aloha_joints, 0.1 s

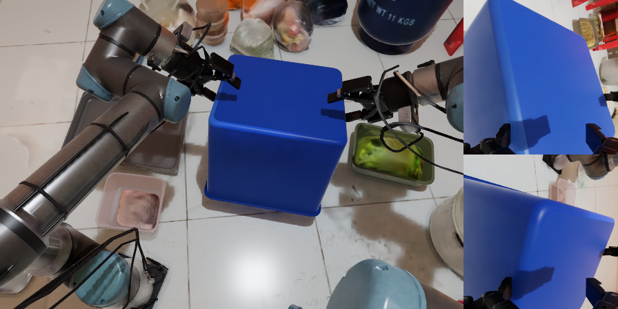R joints 78 -85 88 -75 -45 -31, 521 -86 370, -7 74 -67, -16 65 74, 88. L joints 81 -97 110 -125 -134 -205, 480 177 368, 16 -72 -67, 6 -67 74, 88. Camera 7 9 1016, 43 14 -89, 33 -94 1
[1.410, -1.692, 1.921, -2.177, -2.330, -3.585, 1.00, 1.363, -1.477, 1.531, -1.303, -0.789, -0.532, 1.00]

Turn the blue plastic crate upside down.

[1.372, -1.777, 2.021, -2.301, -2.295, -3.615, 1.00, 1.343, -1.577, 1.648, -1.371, -0.764, -0.573, 1.00]
